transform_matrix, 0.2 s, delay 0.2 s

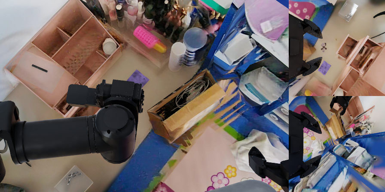R 265 -231 238, 56 7 -83, 16 -99 2, 92. L 362 110 58, 1 2 -100, 99 -14 1, 81. Camera 167 61 1023, 26 0 -97, -1 -100 0
right matrix: 0.814 0.161 0.558 0.265 0.147 -0.987 0.070 -0.231 0.562 0.025 -0.827 0.238; gripper: 0.092
left matrix: 0.140 0.990 0.012 0.362 0.990 -0.140 0.017 0.110 0.019 0.009 -1.000 0.058; gripper: 0.081

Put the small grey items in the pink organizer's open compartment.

left matrix: 0.122 0.992 -0.004 0.358 0.992 -0.122 -0.001 0.103 -0.002 -0.004 -1.000 0.044
